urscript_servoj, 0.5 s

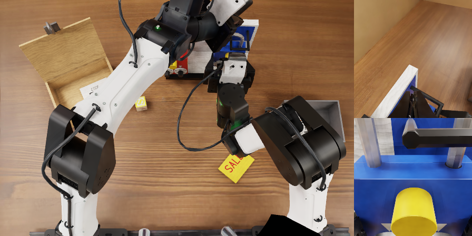R joints 28 119 39 72 32 4, 453 -110 119, 99 -7 -13, -7 -100 -1, 76. L joints -31 118 104 -19 27 17, 466 -114 260, 41 -78 -48, -88 -47 0, 0. Camera 12 24 910, 33 0 -94, -2 -100 -1
servoj([0.4872, 2.0802, 0.6803, 1.2490, 0.5527, 0.0781]) # right
rq_move(42) # right
servoj([-0.5345, 2.0622, 1.8134, -0.3277, 0.4753, 0.2938]) # left
rq_move(255) # left

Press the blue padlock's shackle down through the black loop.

servoj([0.5166, 2.2295, 0.7057, 1.3997, 0.6387, 0.0390]) # right
rq_move(89) # right
servoj([-0.5345, 2.0586, 1.8134, -0.3277, 0.4753, 0.2938]) # left
